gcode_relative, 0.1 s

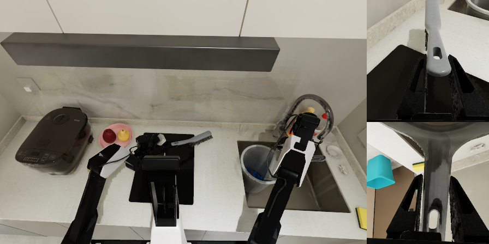R 317 -592 256, -12 -48 -87, 85 -51 17, 26. L 459 -10 139, 45 -87 -19, -89 -46 0, 21. Camera -80 -65 989, 63 1 -77, 1 -100 0

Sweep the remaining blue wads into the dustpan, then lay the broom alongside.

T1 G91 G1 X-11.1 Y12.2 Z-4.1 A0.6 B-0.9 C-2.6 S0.0
T2 G91 G1 X0.0 Y0.0 Z0.0 A0.0 B0.0 C0.0 S0.0
